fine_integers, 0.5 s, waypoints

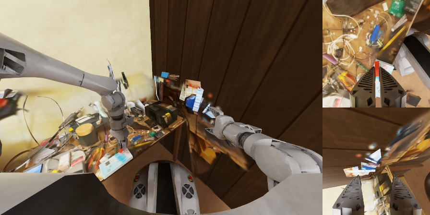R 187 -253 257, 94 0 -35, -35 1 -94, 119. L 137 266 57, -4 7 -100, -45 -89 -4, 14. Base. Camera -235 25 573, 87 0 -50, 0 -100 0
18745,-25252,25717,-14526,14727,-10123,11854,13679,26586,5708,-29974,7154,842,1407,0,0,0

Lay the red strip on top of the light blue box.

18735,-25251,25717,-14525,14727,-10123,11854,9362,27925,6179,-30038,7920,1518,930,0,0,14
